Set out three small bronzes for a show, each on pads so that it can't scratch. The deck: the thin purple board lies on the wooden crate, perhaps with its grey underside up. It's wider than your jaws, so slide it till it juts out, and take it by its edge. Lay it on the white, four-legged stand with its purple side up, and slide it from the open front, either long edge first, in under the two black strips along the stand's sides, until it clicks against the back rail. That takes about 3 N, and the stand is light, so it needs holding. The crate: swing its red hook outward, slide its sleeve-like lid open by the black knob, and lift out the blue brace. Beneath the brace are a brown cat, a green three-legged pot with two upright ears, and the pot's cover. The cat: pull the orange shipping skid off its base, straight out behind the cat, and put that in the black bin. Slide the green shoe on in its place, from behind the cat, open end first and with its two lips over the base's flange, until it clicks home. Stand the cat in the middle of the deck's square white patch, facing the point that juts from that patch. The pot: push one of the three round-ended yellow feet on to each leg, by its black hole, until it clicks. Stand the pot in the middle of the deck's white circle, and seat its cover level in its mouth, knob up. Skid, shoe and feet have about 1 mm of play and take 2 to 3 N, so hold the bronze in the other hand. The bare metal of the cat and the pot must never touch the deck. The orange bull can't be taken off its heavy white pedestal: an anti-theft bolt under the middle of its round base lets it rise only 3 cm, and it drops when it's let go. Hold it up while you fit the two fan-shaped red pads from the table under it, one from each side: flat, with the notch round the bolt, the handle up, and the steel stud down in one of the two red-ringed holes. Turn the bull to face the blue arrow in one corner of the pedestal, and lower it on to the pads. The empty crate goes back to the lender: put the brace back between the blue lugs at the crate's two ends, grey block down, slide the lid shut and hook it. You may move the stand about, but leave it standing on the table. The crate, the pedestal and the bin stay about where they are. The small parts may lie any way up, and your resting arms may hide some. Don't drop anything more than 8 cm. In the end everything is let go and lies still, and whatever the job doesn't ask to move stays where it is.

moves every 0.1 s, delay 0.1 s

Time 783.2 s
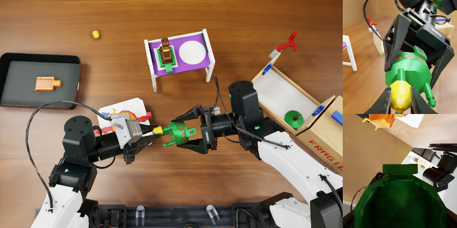C573 R503680290404527489523549416064 L493674290592519533535494406020

L499509499497499501500
R501498500 L499508499497499501500
R501498500 L500508499497499501500
R501498500 L501507499498499500500
R500498499 L502506500499499500500
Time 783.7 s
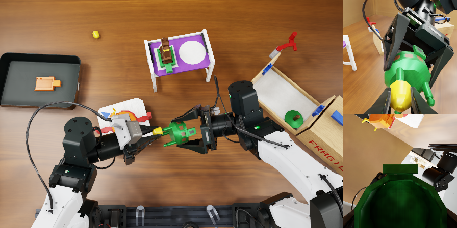C573 R503680290404527489523548416064 L493674290592519533535494406020

R500498499 L503504500499499500500
R500498499 L504503501500499500500
L504502501
L504501501500500499500
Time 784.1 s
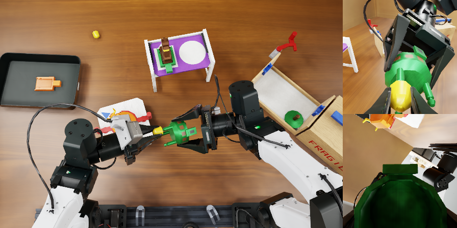C573 R503680291404526489523548415064 L494674290592517534536496407020

R499497497501499501490 L504502501
R498496496501498502490 L505503501
R497496494501497502490 L505504500
R497496493500497502490 L505505500497500501500
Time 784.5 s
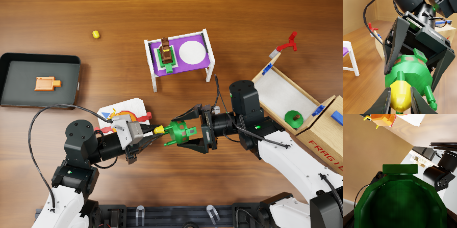C573 R503679290404525489523550416064 L495673290592515535536498407020

R497495491500496502490 L505506500497501501500
R496494490500495502490 L505506500497501501500
R495493489501494503490 L505507499497501501500
R495491488501494504490 L505507499496501501500
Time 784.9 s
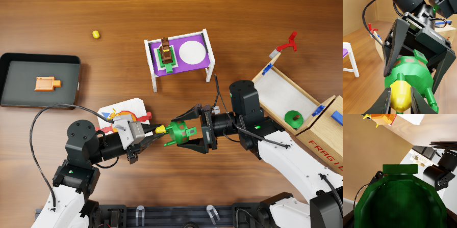C573 R503679290404525488523549416064 L496673290593515534535498406020

R496492490501495504490 L503506501496500501500
R496492490501495503490 L503507501496500501500
R498494492500496502490 L503507501496500501500
R499495495500497502490 L502507501496500501500
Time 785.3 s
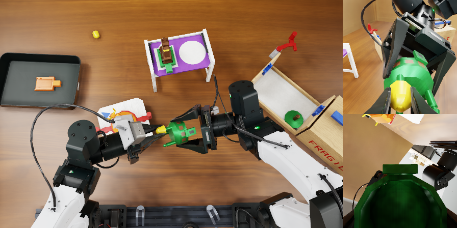C573 R502679290404524488523550416064 L496673290593515534535498406020

R500496497500499501490 L502506502497500501500
R500497497 L502506502497500501500
R501498499500500500490 L501506502497499501500
R502500501500501499490 L500506502497499501500
